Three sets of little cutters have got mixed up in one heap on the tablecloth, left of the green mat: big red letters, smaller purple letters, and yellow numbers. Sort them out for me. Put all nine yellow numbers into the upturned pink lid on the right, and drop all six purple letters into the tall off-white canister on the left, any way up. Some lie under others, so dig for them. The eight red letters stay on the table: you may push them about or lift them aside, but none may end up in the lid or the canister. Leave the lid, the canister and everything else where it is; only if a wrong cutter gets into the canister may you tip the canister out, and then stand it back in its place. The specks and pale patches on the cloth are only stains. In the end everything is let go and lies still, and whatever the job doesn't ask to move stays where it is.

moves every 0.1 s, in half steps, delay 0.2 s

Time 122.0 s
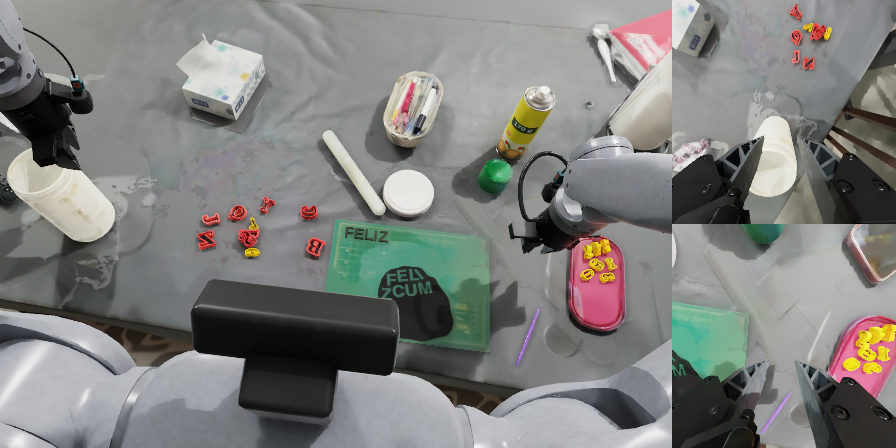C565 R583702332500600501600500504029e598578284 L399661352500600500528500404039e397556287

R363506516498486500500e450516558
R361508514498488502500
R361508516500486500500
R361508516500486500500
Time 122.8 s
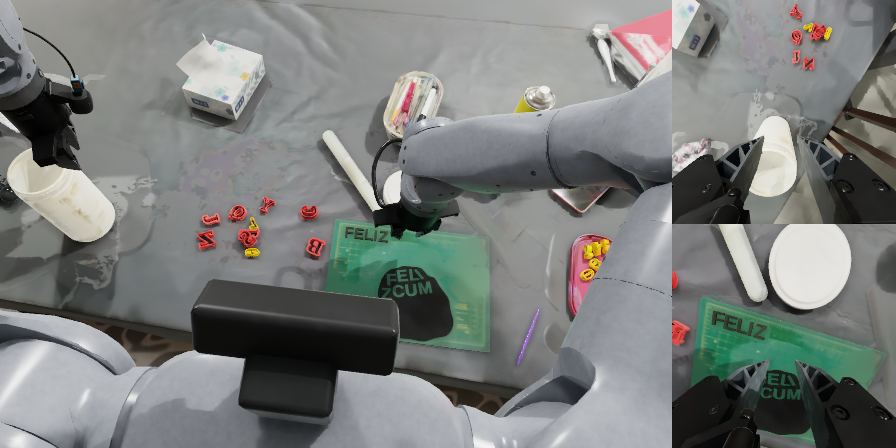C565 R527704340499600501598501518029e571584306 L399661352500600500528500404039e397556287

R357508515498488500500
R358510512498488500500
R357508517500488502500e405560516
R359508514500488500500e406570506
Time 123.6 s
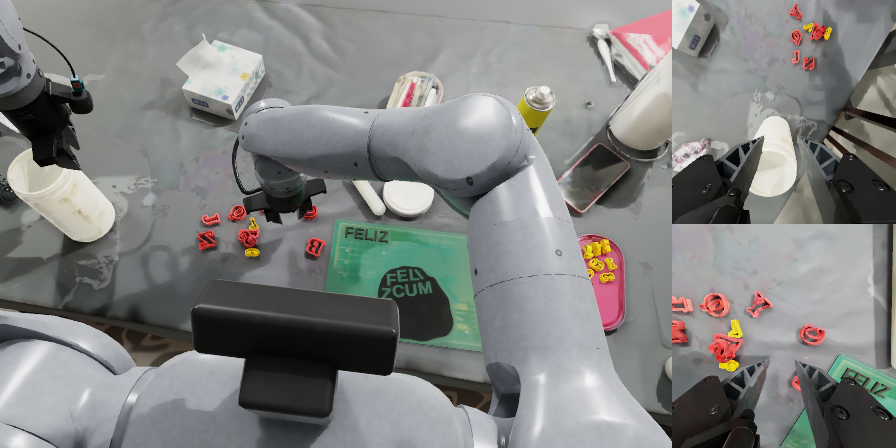C565 R473706349500600500595500532029e534604312 L399661352500600500528500404039e397556287

R440522490
R473512494
R489504495
hold
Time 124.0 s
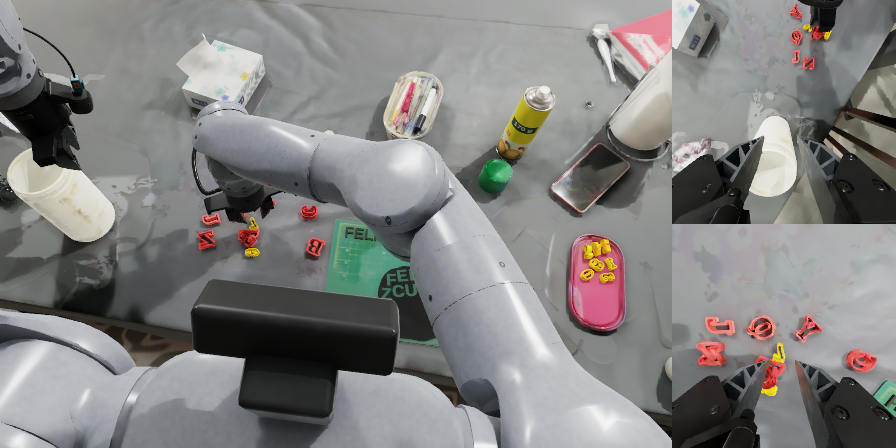C565 R461710349499600500594500533029e521613308 L399661352500600500528500404039e397556287

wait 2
R500508500
R500514500
R500518498
R498518498e495528491
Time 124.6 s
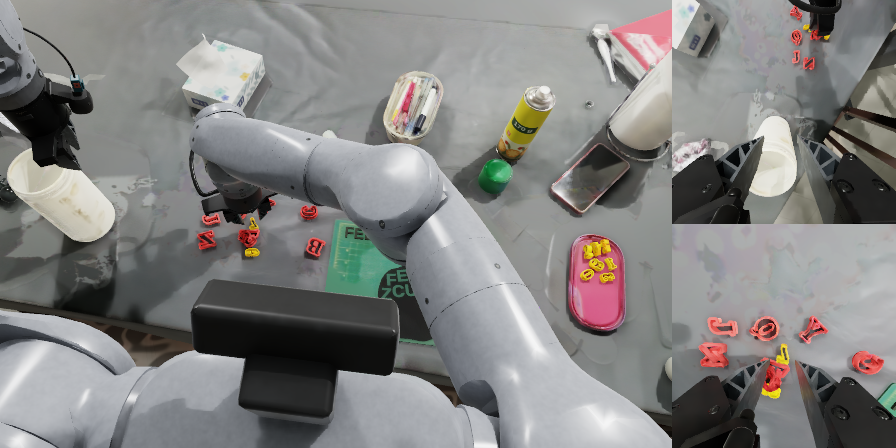C565 R461711349499600500594501533029e519615307 L399661352500600500528500404039e397556287

R498516498e497528490
R495516493
R500510498498500500495
R498504498500500500495
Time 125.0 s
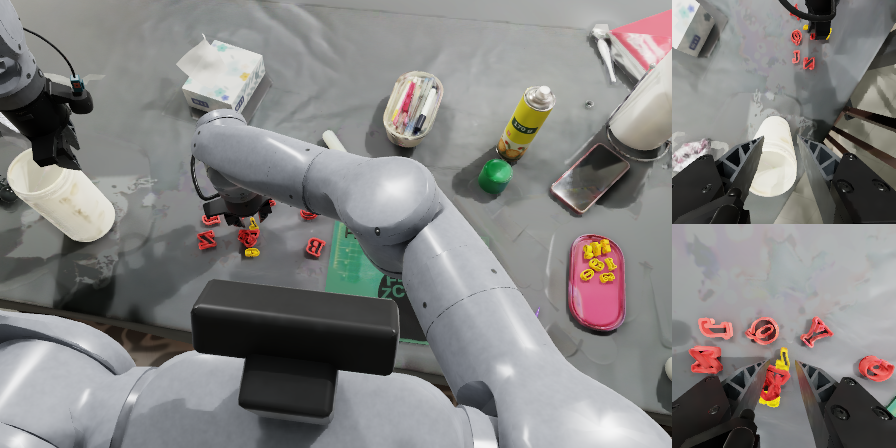C565 R461714350499600500594500533029e519618306 L399661352500600500528500404039e397556287

R498500498500500500495
R500500498500500500495
R500500500500500500495
R502500500500500500495
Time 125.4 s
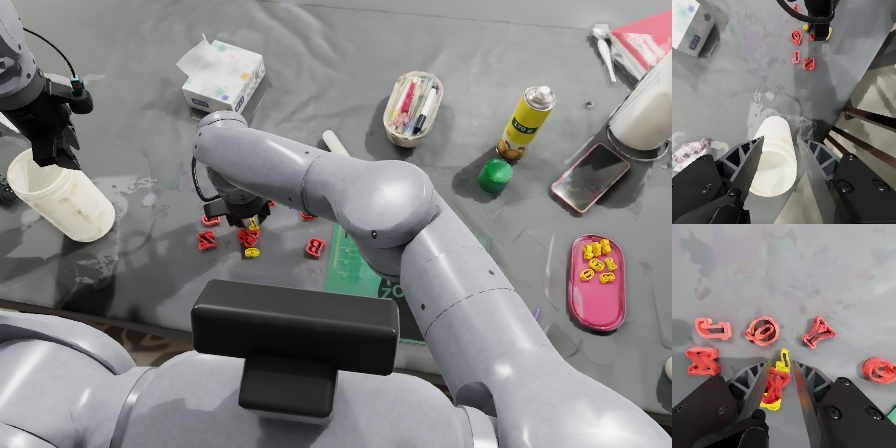C565 R460715349499600500594501533022e518619305 L399661352500600500528500404039e397556287

R502500500500500500495
R500500500500500500495
R500500502500500500495
R500500502500500500495
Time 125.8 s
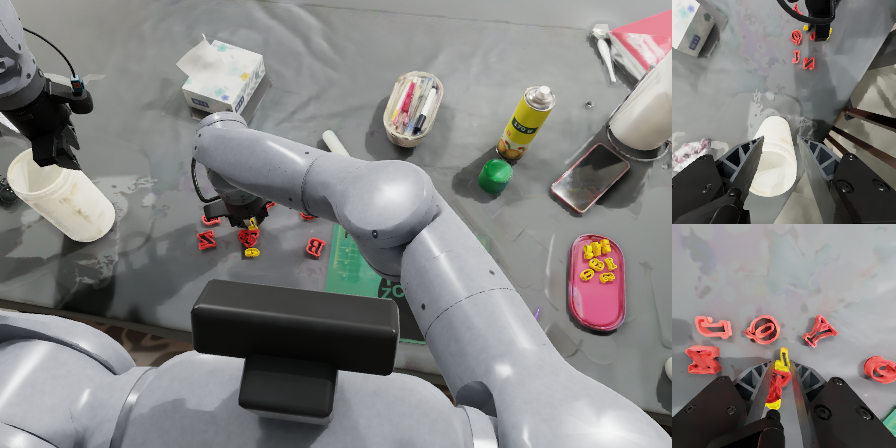C565 R460715349499600500594501533016e518619305 L399661352500600500528500404039e397556287

R498500498500500500495
R498500498500500500508
R500486498
R500474498
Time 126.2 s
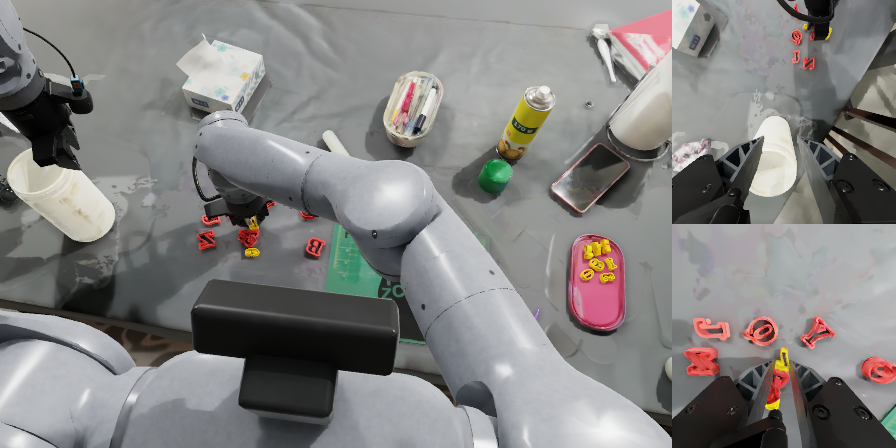C565 R461715349499600500594500533016e519618306 L399661352500600500528500404039e397556287

R507456503500496500500
R513442504500494500500
R523450505502466500500
R535462505502442500500e549472519
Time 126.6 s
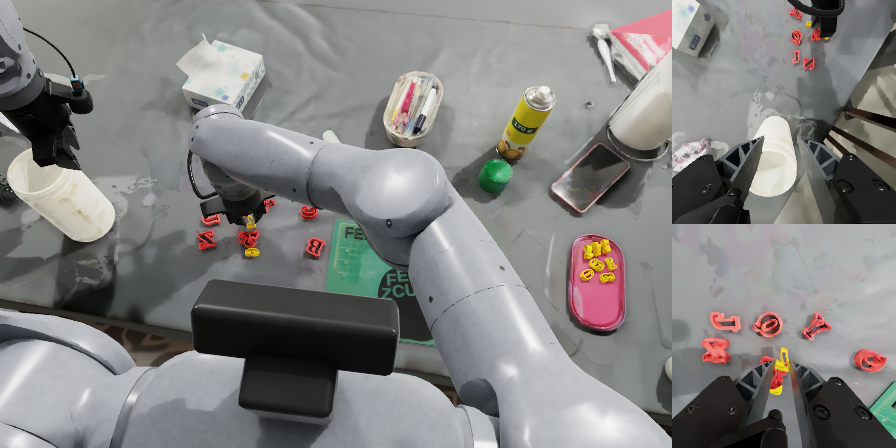C565 R461707348500600499593501536016e523614308 L399661352500600500528500404039e397556287

R545472502500436500500e541446518
R542474500500436500500
R549474505503444495500
R545474506503450495500e505426503
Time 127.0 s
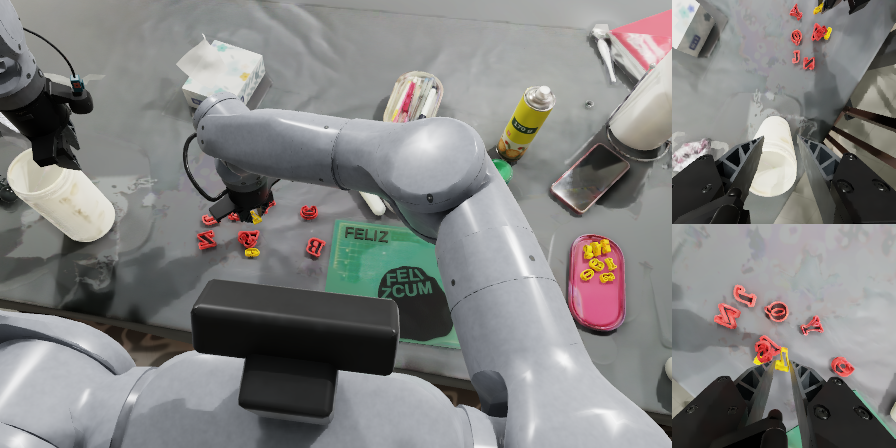C565 R466701346497600498569503573016e529605312 L399661352500600500528500404039e397556287

R527486506503474495500e502462500
R511494508504494497500
hold
hold
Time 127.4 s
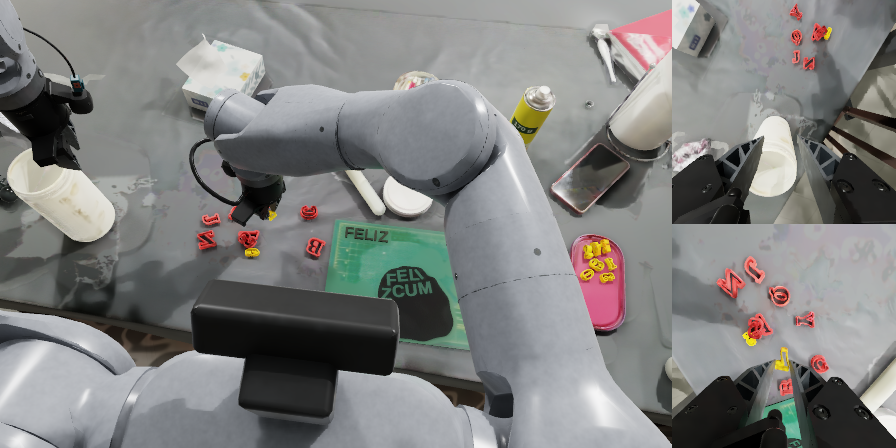C565 R471698347500600500551500586016e530594313 L399661352500600500528500404039e397556287

R503498504
R503498504
hold
hold
hold
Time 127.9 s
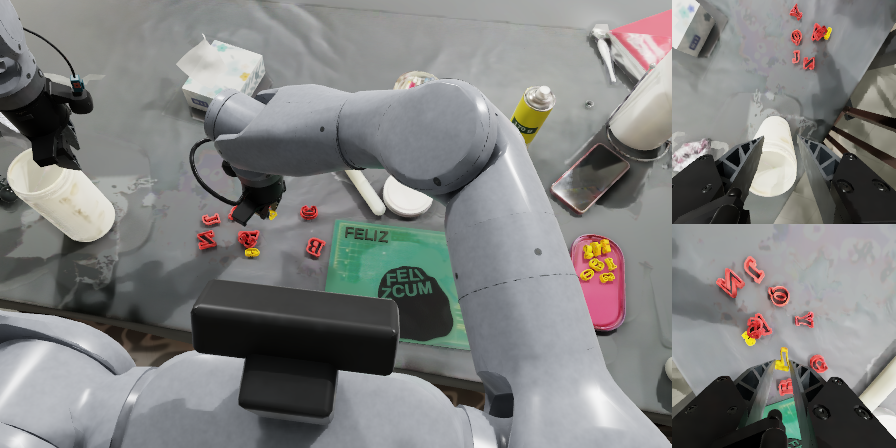C565 R471698347500600500551500586016e531594313 L399661352500600500528500404039e397556287

R516500498500504500500
R529500494500506500500
R567500488500512500500
R597500484500518500500e561444501
R627500482498522498500e572434496
R639496484501522496500
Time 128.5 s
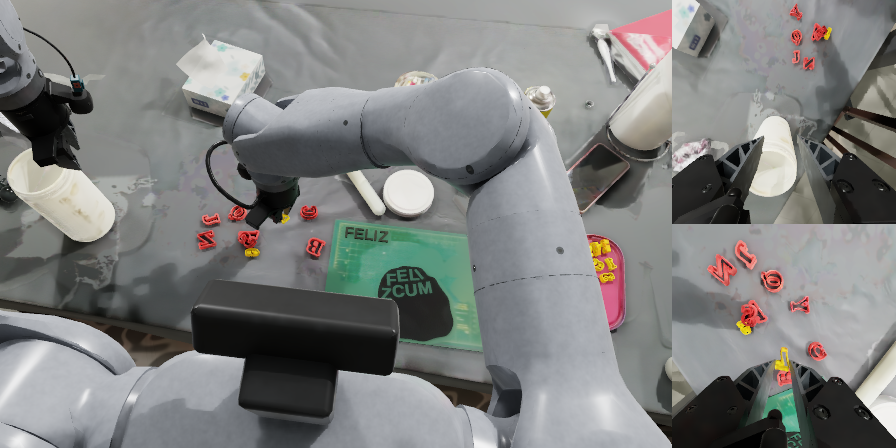C565 R482699344498600499558502581016e540589313 L399661352500600500528500404039e397556287

R641498482500524498500
R638498476498524500500
R636498478500526500500
R636498476500526500500
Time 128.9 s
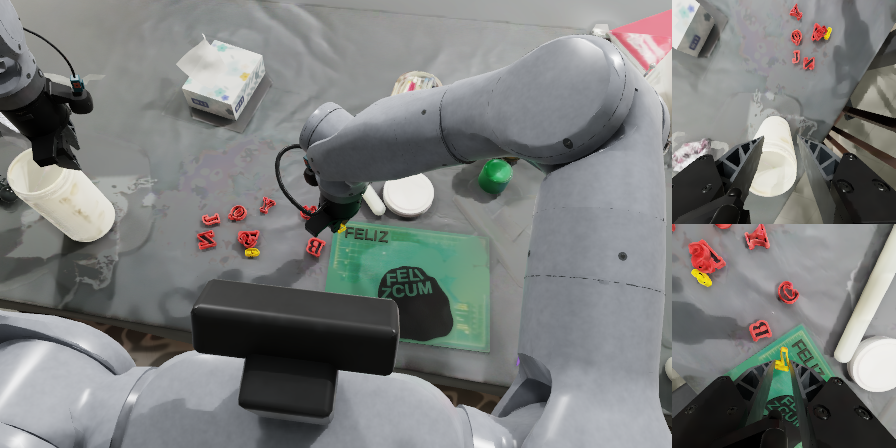C565 R510699340499600500570501572016e557580310 L399661352500600500528500404039e397556287

R636500476500524500500
R636500476500526500500
R634500475500526500500
R634500475500526500500
